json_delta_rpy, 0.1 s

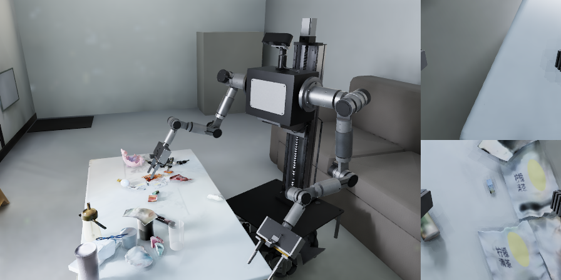R 578 -453 88, 53 -10 -84, -31 -95 -8, 82. L 585 382 33, 73 -1 -69, 2 -100 4, 92. Base. Camera 1289 992 862, -58 -74 -34, -79 62 0

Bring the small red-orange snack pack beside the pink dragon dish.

{"right": {"position": {"x": -21.2, "y": -14.0, "z": -3.3}, "rotation": {"roll": 2.3, "pitch": 4.0, "yaw": -4.4}}}
